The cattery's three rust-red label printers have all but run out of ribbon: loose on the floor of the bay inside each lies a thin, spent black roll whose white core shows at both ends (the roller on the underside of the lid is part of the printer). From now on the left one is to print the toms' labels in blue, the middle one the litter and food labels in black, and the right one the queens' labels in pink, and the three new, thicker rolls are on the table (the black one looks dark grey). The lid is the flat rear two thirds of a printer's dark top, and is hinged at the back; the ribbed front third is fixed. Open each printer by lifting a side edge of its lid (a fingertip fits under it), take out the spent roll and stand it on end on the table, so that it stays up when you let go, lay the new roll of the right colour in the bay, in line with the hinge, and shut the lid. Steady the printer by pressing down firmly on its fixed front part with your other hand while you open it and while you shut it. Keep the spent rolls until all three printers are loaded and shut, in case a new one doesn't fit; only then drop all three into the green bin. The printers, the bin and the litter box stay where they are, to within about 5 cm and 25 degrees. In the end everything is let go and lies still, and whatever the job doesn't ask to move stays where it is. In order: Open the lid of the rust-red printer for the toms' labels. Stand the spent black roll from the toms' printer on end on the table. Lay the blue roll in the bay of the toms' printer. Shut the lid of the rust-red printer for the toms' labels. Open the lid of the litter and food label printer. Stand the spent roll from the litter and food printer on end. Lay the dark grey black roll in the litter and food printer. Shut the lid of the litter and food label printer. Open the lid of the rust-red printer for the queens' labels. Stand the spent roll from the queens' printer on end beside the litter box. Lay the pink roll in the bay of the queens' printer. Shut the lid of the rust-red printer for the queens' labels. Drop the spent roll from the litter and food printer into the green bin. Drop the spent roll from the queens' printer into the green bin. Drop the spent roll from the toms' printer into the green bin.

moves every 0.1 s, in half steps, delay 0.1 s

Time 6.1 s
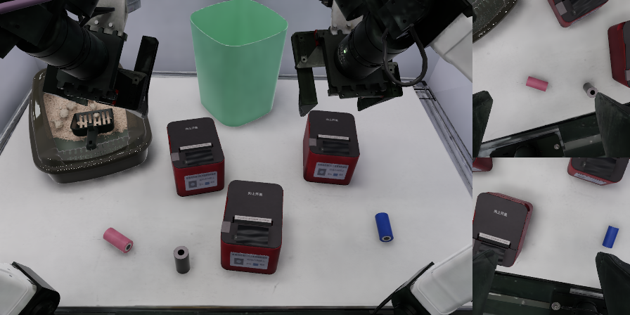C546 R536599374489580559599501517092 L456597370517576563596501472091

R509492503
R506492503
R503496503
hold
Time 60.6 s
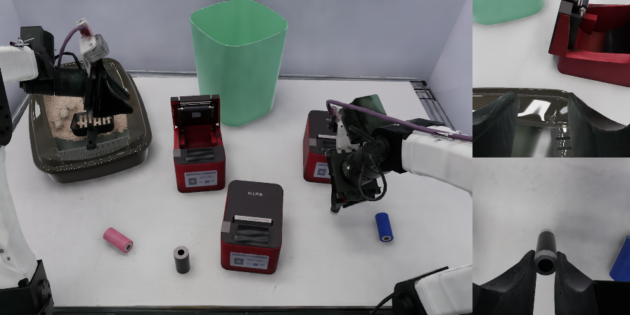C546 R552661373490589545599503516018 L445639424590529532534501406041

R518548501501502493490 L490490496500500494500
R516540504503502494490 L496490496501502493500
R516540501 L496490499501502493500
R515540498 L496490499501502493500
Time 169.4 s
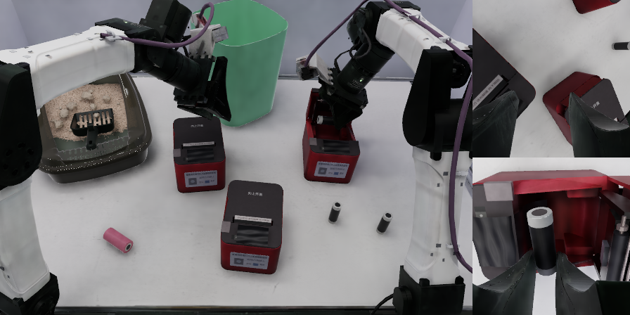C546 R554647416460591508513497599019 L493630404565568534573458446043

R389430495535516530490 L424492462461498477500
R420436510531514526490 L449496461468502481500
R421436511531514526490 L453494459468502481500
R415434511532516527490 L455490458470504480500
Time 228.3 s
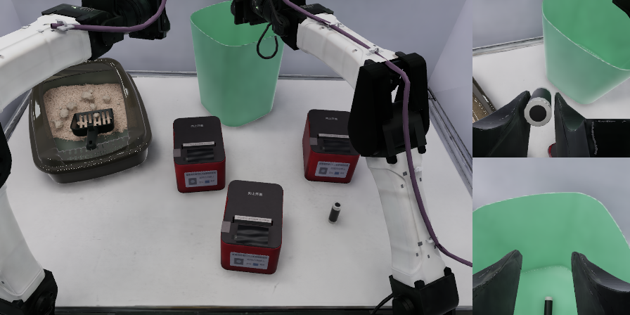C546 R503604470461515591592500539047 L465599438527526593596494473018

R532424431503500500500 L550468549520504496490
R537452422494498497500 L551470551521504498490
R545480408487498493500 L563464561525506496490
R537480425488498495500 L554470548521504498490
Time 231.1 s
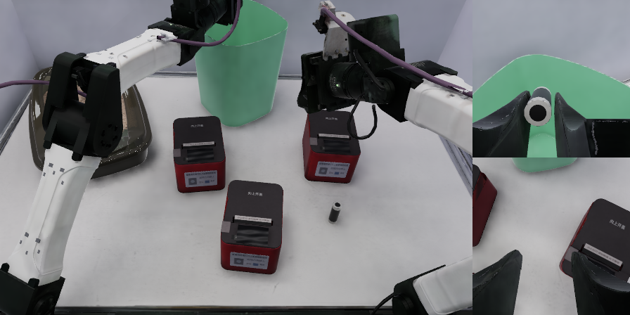C546 R536620403467552579592502538047 L502601472544494590590500456018

R536554441488496492500 L499500501501500501530
R535560439488496492500 L497502500500498500530
R539574429485496489500 L497504500500498500527
R530562441488496492500 L497506500
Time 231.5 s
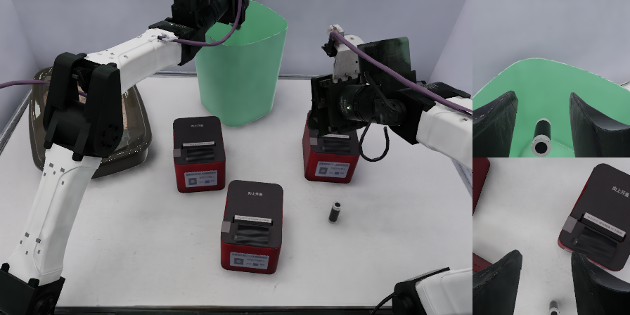C546 R541627395468556576593502538047 L503600472544492589590500456046

R531562444490496490500 L497508500
R531566444488496492500 L497510500
R536580435487496491500 L497510500
R528564447490496493500 L497510500
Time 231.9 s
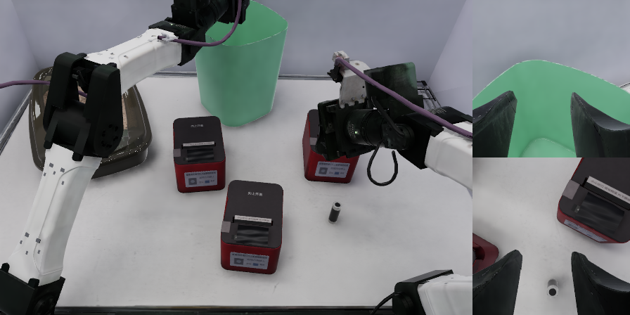C546 R545635387469561573593501538047 L503600472544491589590500456047

R526566448490496493500 L494500492
R526570448490496493500 L491490483
R530582441488496492500 L488480478
R532578442488496492500 L477448457
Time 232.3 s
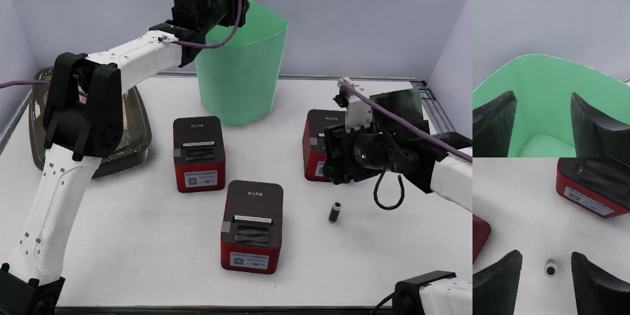C546 R549644380471566570593501538047 L503603472544494590590500456047

R526570448491496492500 L467408436
R521556460493496493500 L465392435507500496500
R514546467494494495500 L461392425510500495500
R512536476496496496500 L459420418510500495500
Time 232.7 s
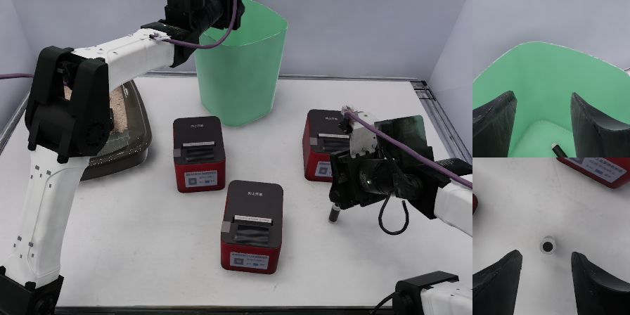C546 R552653373472569567593501537047 L500599466544496590590500456047

R512534478496496496500 L453460410
R509528481497496497500 L467470436
R508522486 L467460436507500496500
R505518488 L464454433510500495500
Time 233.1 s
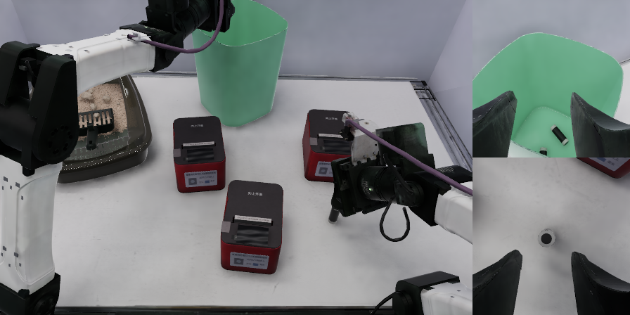C546 R553655372473570566593501537047 L494596455544497590590500456047

R505516488 L459464421506500497500
R505518488 L465454435510500495500
R503514491 L470448444511500494500
R501508496 L474458454510500495500
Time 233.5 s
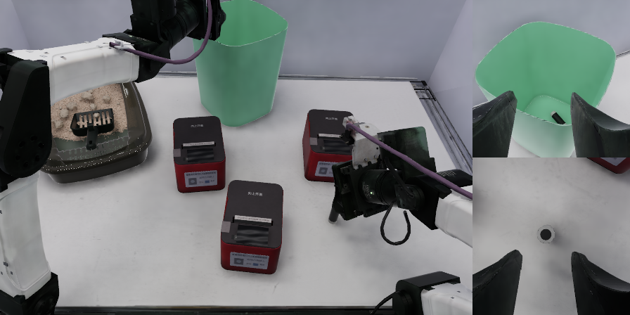C546 R554657370472571565592501538047 L489595445544497590590500456047

L476476456506500497500
L479478461
L480476465506500497500
L484472474506500497500
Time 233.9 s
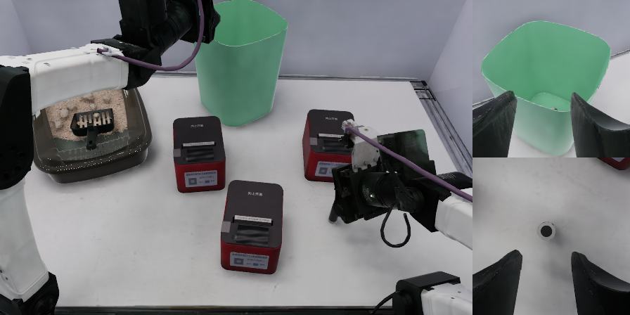C546 R554658370472571565592500539047 L487594440544496590590500456047

L485474475506500497500
L485476475506500497500
L484478474
L483478471
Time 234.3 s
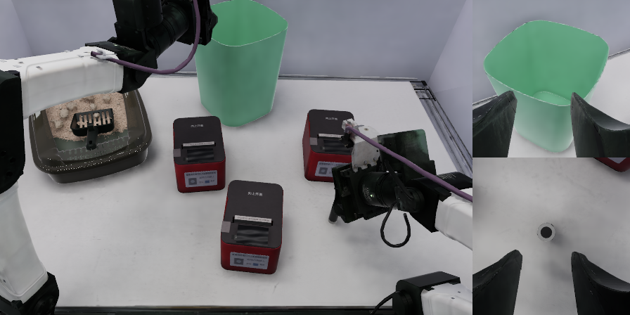C546 R554658370472571565592500539047 L486593437544495590590500456047

L486476476
L488476481
L491476486
L491480489
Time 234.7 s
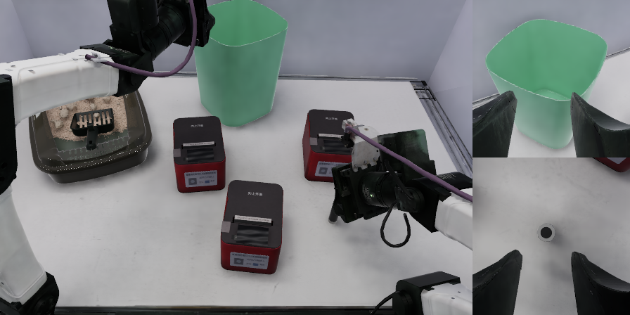C546 R554657370472571565592500539047 L485593435544495590590500456047

L493482490
L493482490
L493482490
L496486493
L497494497
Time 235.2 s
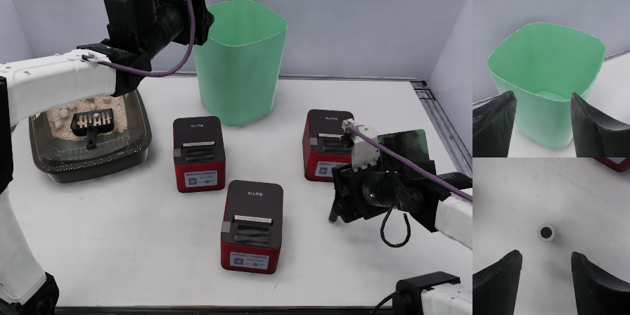C546 R554657370472571565592500539047 L484591434544493590590500456047

hold
L500508503
L500508503
L500506503
L501506501
L501506501
L501506501
L501506501
L501506501
L501506501
L501506501
L501506501
L501506501
L501506501
L501506501
L501506501
L501504501
R497516509 L501506501
R495530514 L501506501
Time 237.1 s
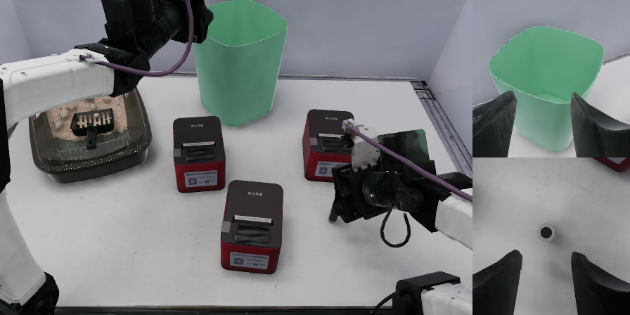C546 R554658370472570565592500539047 L484589434544492589590500456047

R492546523 L501504501
R490554529 L501504501
R487544532 L501504501
R487528534509500503500
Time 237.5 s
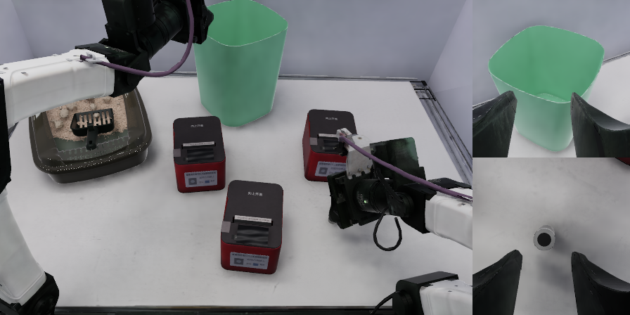C546 R553666371473574562592501539047 L484590434544492589590500456047

R487512534511500502500
R487508534511500502500
R488512527509500503500
R488516522507500501500
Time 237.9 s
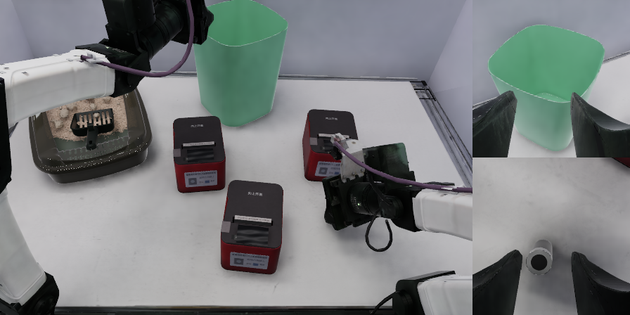C546 R553671374473573563592501539047 L484590434544493589590500456047

R492508514507500501500
R495498509507500501500
R496492507506500503460
R496492504504500501460
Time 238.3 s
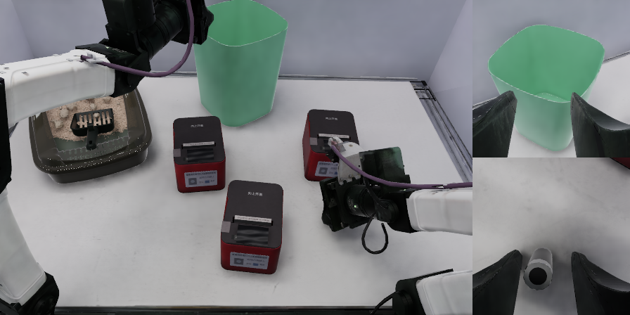C546 R552673375472572564592500540047 L484590434544493589590500456047

R496492504503500500465
R494494503503500500483
R496494504503500500483
R497494503503500500483
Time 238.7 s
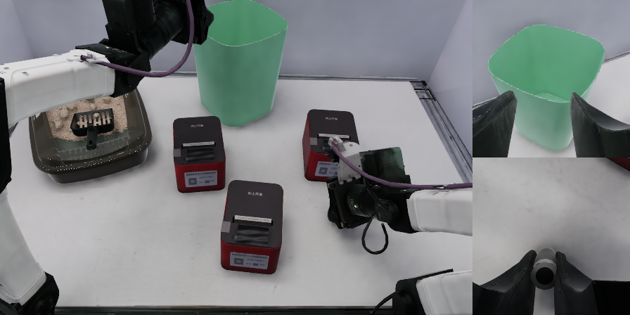C546 R552673376472572564592500540018 L484590434544493589590500456047

R497478503
R497464503
R500444500
R500426500
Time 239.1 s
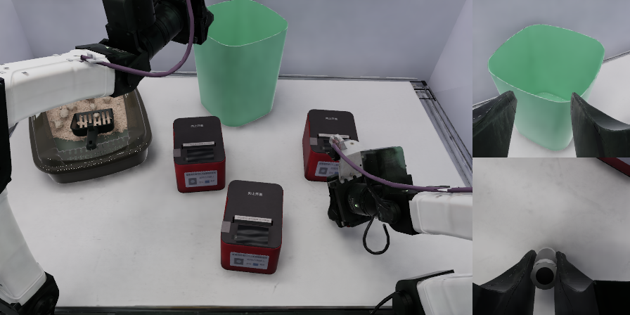C546 R552671376472570565592500540018 L484590434544493589590500456047

R500420497
R503428491493502499490
R504452484489502498490
R505468480486502498490
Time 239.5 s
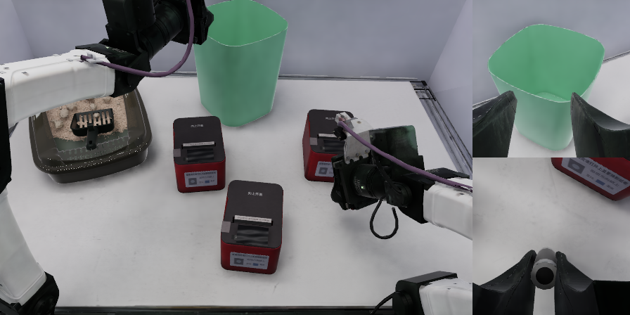C546 R551657378471567569592499540018 L484590434544493589590500456047

R504484484489500498490
R502490489491500497490
R501492493
R500490497
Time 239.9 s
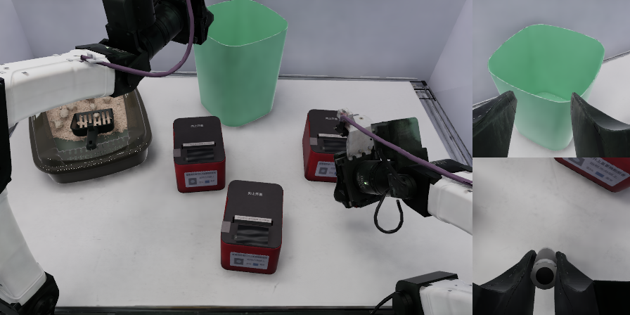C546 R552656375472570566592500539018 L484590434544493589590500456047

R499488501
R499486504
R499488504
R500494503
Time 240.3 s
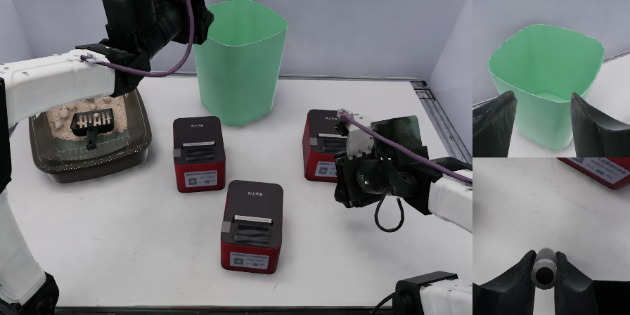C546 R552655375472570565592500539018 L484590434544493589590500456047

hold
R500504497
hold
hold
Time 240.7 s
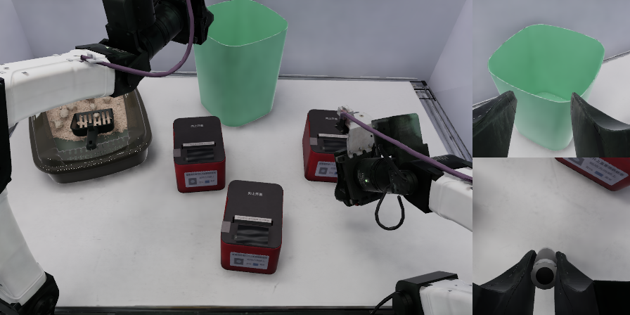C546 R552654375472571565592500539018 L484590434544493589590500456047

hold
R498486511
R494472521503500503490
R486448539507500504490
R481432550510500504490
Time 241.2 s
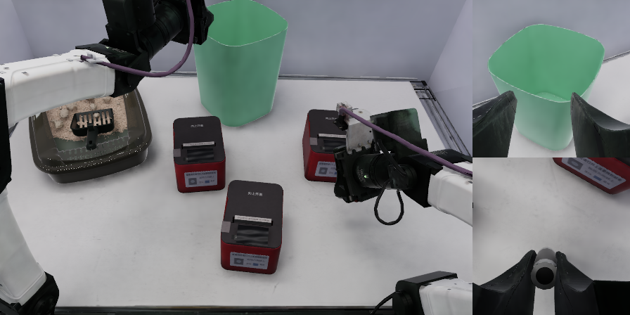C546 R551652377472570565592500539018 L484590434544493589590500456047

R475414562510500504490
R473402570513500504490
R471398575513500504490
R472400577513502504490
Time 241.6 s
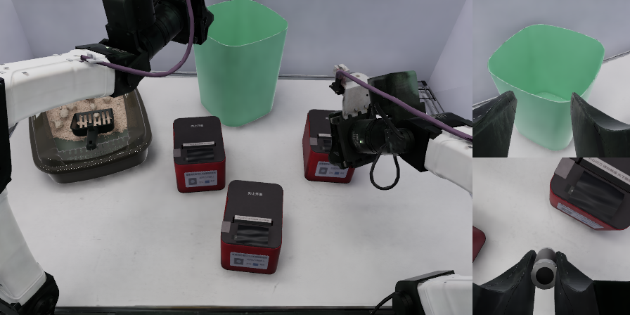C546 R547638388470565570592499540018 L484590434544493589590500456047

R469408580512502505490
R465412585512502505490
R461420589513500507490
R458422592516500507490
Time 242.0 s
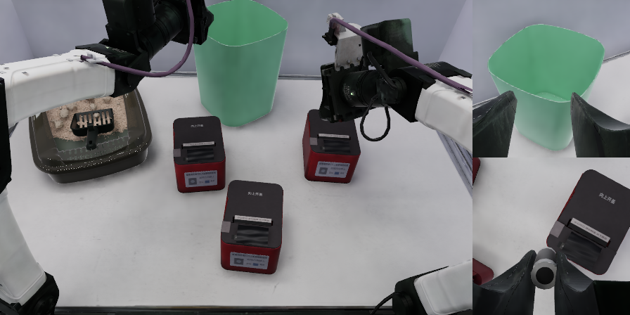C546 R542622403469558575592498540018 L484590434544493589590500456047

R454426596517500508490
R451426602519502509490
R454432596522502509490
R458438589522502509490
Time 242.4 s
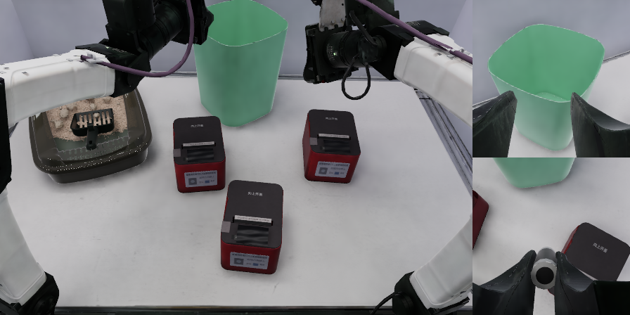C546 R534611418467552578592498540018 L484590434544493589590500456047

R462442582522502509490
R460440583522502509490
R459438585523502511490
R459442585523502511490
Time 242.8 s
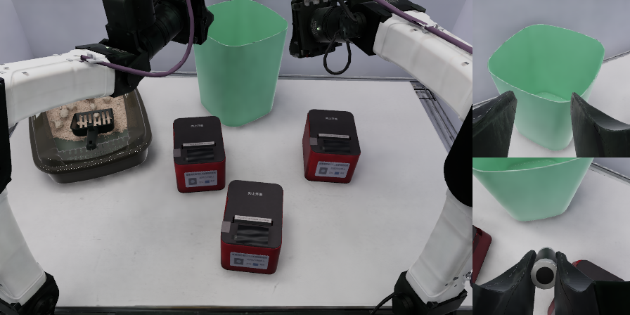C546 R528605430466546582592498540018 L484590434544493589590500456047

R459448585523502511490
R458450586524502512490
R455452586524502512490
R452456587524500512490
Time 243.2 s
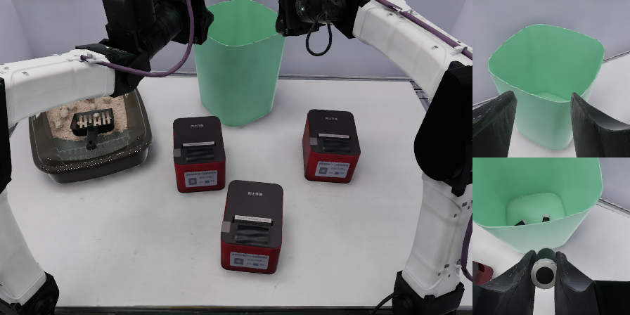C546 R522600441464540584592498540018 L484590434544493589590500456047

R451458588527500512490
R452464587527500512490
R452480584526502513490
R449490581527502515490
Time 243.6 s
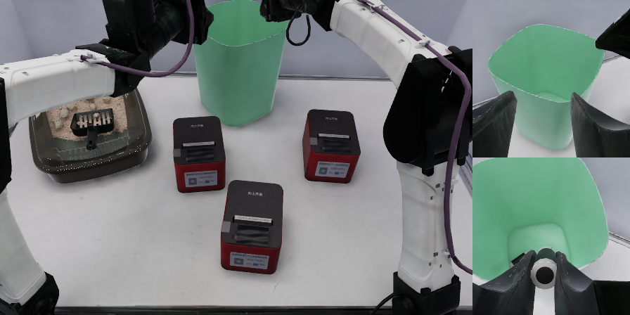C546 R514598455462531587592498540018 L484590434544493589590500456047

R456494571526502513490
R457498564526502513490
R458492562527500515490
R468482552527502515490
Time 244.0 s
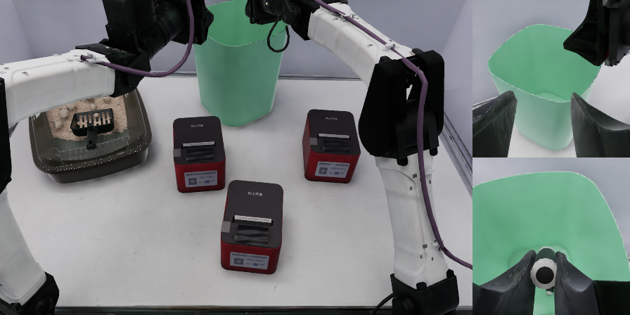C546 R507604466461524589592499540018 L484590434544493589590500456047

R475476542524502512490
R487468526520502511490
R493458516519502509490
R499456510516500509490
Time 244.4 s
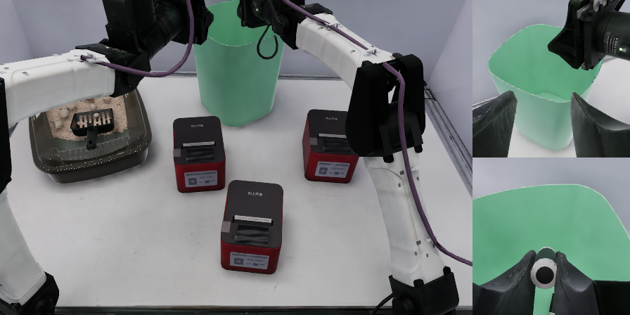C546 R503606471461519590592500540018 L484590434544493589590500456047

R499460507513500507490
R499464507512500505530
R500468506512500505530
R500478506509500505527
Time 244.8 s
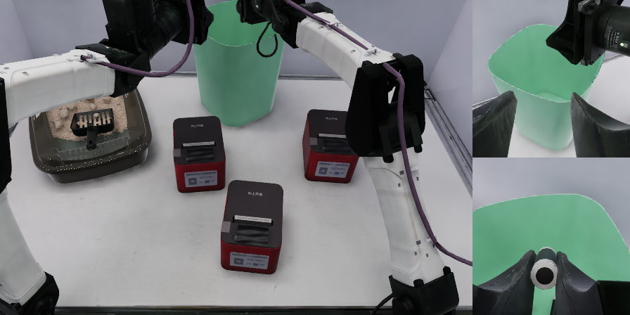C546 R503603471461515591592500540032 L484590434544493589590500456047

R502494504
hold
R501508499
R500510497
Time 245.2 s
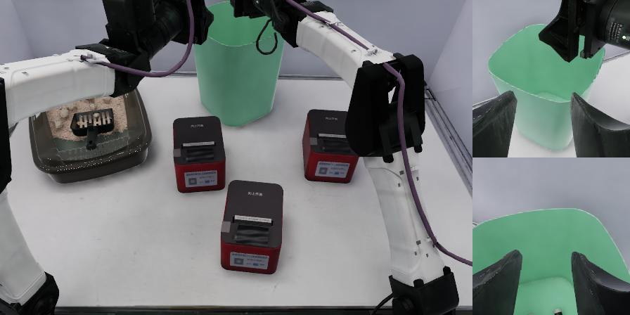C546 R502600472460510591592500540047 L484590434544493589590500456047

R504500487497500497507
R509490476497500497507
R520470455494500497519
R529436437497500497515
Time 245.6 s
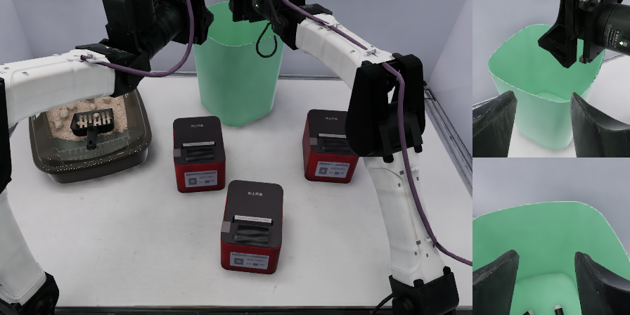C546 R503604472461513591592501540055 L484590434544493589590500456047

R534410425494500497524
R533408424491500495514
R529434431487500493510
R524474445481500491500
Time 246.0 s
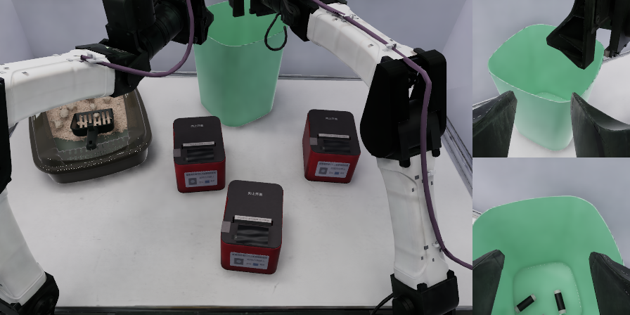C546 R506595464461515591592501540080 L484590434544493589590500456047

R520496455480500489508
R518496460481500491508
R518484460483500492505
R518472460487500493500
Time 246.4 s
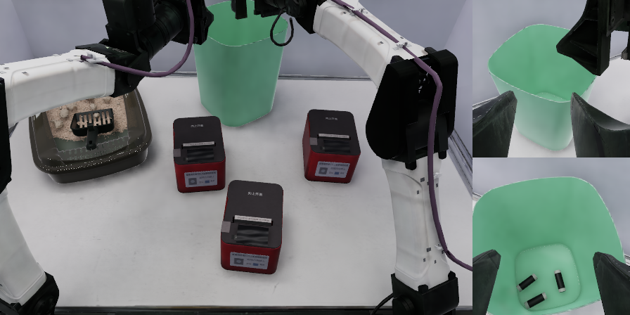C546 R508597459462525589592501540088 L484590434544493589590500456047

R517464464493500496500
R516470465491500495500
R516472463491500495500
R514466464493500496500
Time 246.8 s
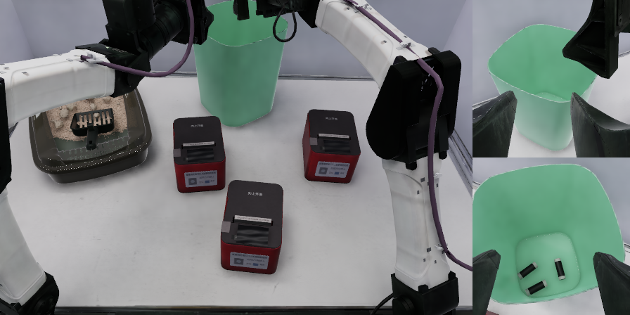C546 R509597457462531587592501540088 L484590434544493589590500456047

R513468471
R513470474
R512466478
R511466480
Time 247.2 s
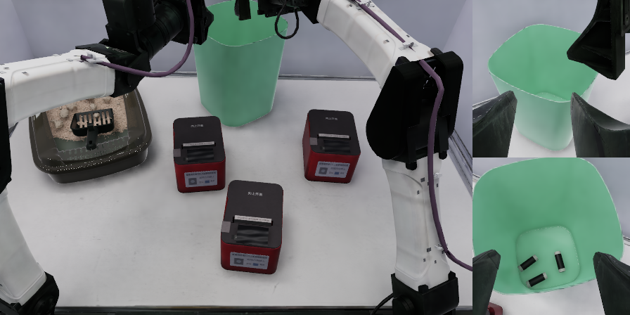C546 R509597456463534586592501540088 L484590434544493589590500456047

R511464480
R508464483
R505468486
R504478493
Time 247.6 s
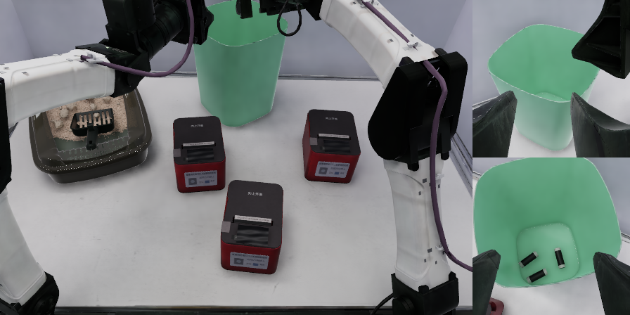C546 R510594454463534586592501540088 L484590434544493589590500456047

R501496499
R500512503
R499518504
R499516504
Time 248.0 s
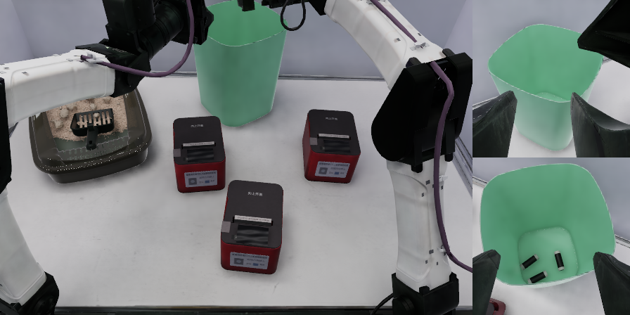C546 R511591452462532587592501540088 L484590434544493589590500456047

R499516504
R499516504
R499516504
R499516504
R499514504
R499514504
R499514504
R499514504
R499510504
R499506504
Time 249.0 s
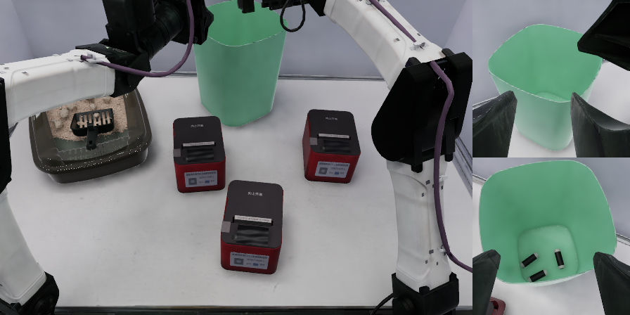C546 R511592452463533587592501540088 L484590434544493589590500456047

R499504504
R499504504
R499502504
hold
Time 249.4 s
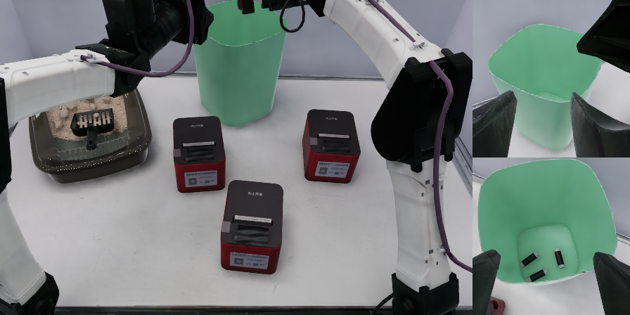C546 R511592453463534586592500539088 L484590434544493589590500456047

hold
R500492500
R500490500
R500490500
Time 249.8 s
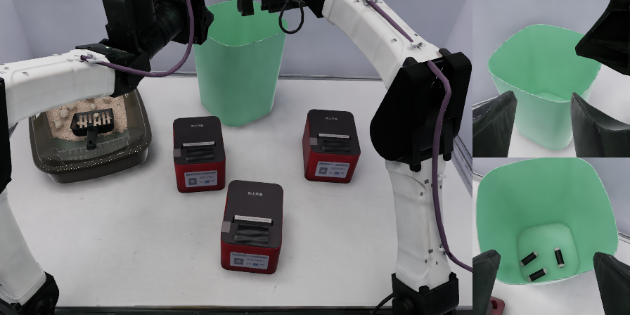C546 R511594453463534586592500539088 L484590434544493589590500456047

R500492500
R500492500
R500492500
R500494500
R501494499
R501494499
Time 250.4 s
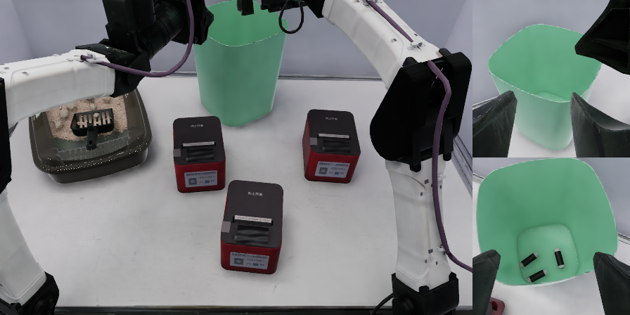C546 R511593453463534586592500539088 L484590434544493589590500456047

R501494499
R499494499
R499494499
R500494497
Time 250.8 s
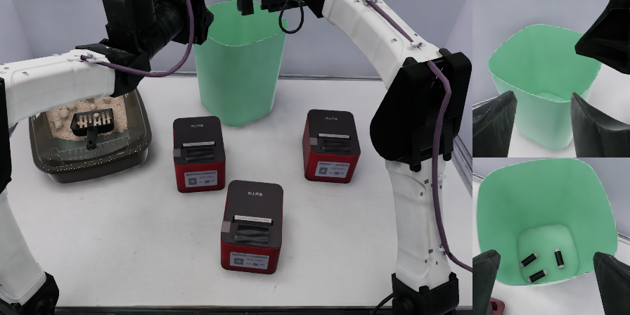C546 R511593453463534586592500539088 L484590434544493589590500456047

done
